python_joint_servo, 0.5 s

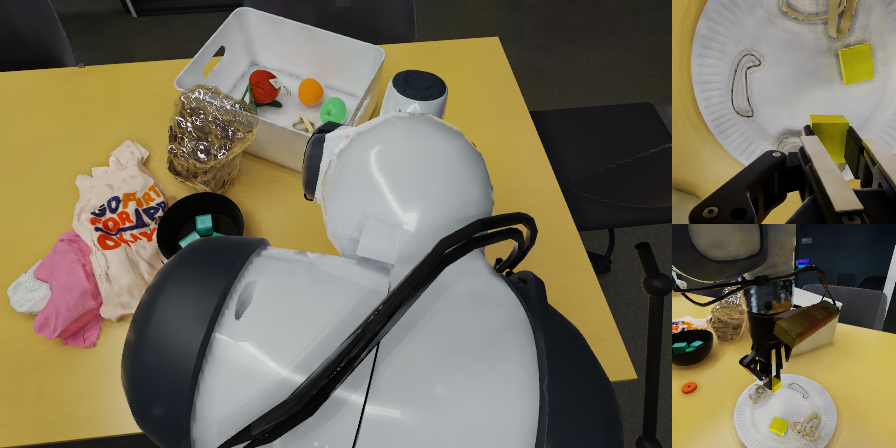R joints -6 -10 -20 -151 -3 142 -102, 380 -186 81, 0 1 -100, -97 22 0, 26. Camera -7 -8 820, 47 -9 -88, -19 -98 0
arm.servo_j([-0.110, -0.172, -0.356, -2.629, -0.045, 2.473, -1.780])
arm.gripper.move(0.026)

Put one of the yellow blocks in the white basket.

arm.servo_j([-0.132, -0.208, -0.339, -2.646, -0.075, 2.456, -1.747])
arm.gripper.move(0.000)
